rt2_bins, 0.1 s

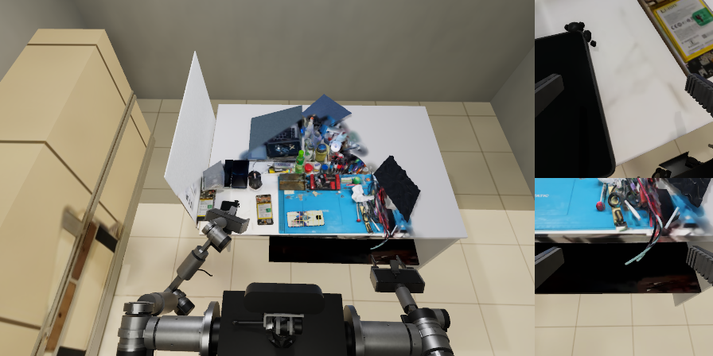R 318 -408 132, 80 -2 -61, -1 -100 3, 92. L 516 183 67, 54 -23 -81, -37 -93 1, 91. Camera -92 19 1346, 53 3 -84, 3 -100 -1

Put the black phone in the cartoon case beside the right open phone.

0 128 128 128 128 128 128 0 128 133 128 129 128 133 0
